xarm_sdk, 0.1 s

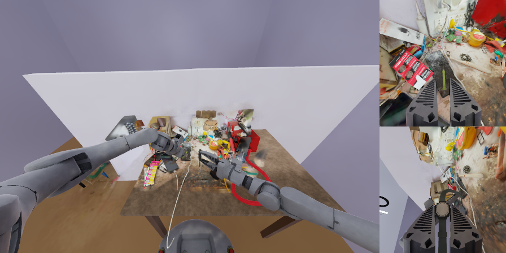R 467 -45 150, 67 73 -11, -18 1 -98, 49. L 587 78 30, 46 -27 -85, -50 -87 0, 40. Base. Camera 54 26 663, 82 0 -58, -1 -100 -2
right.set_servo_cartesian([466.8, -44.7, 150.2, -96.5, 7.8, -43.6])
right.set_gripper_position(345)
left.set_servo_cartesian([587.0, 77.7, 29.6, 179.9, -32.1, -29.9])
left.set_gripper_position(284)
base.move(0.0, 0.0, 0.0)

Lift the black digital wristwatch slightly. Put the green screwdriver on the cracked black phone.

right.set_servo_cartesian([466.7, -44.6, 150.4, -96.5, 7.8, -43.5])
right.set_gripper_position(276)
left.set_servo_cartesian([582.9, 74.0, 44.6, 177.3, -32.3, -28.0])
left.set_gripper_position(300)
base.move(-0.1, 0.0, 0.0)
